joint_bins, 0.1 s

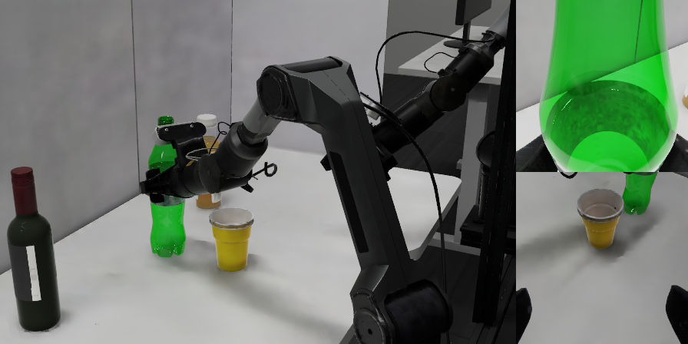R joints 45 69 -21 22 -10 -22, 234 -97 154, 62 55 -55, 67 -75 0, 99. L joints -31 120 -71 -2 -22 4, 502 29 129, 80 -45 -39, -50 -87 -3, 62. Camera -173 978 575, 44 -83 -35, -89 -46 0

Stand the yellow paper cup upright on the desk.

128 128 128 128 128 128 255 127 128 128 124 128 131 147
